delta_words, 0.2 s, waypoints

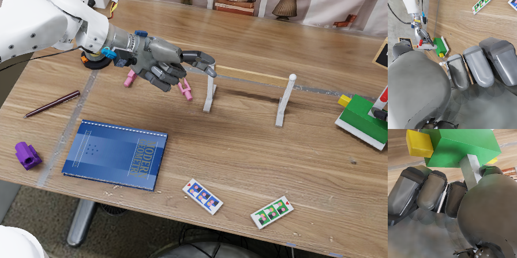R 456 784 542, -49 73 48, -69 1 -72, 21, tips -42 -149 234, -40 -177 233, -11 -138 135, 9 -142 131, 21 -151 119. L 25 605 497, 85 11 -52, 10 93 36, 79, tips -66 127 230, -67 220 229, -18 148 133, 0 151 127, 13 162 117. Camera 903, 0 86 52, 100 0 0

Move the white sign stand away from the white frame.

R left 4 up 5 away 5 tipaway 2 cw 2 tipleft 1 close 21m500500500 L right 0 open 2t500500500i500500500m500500500l500500500
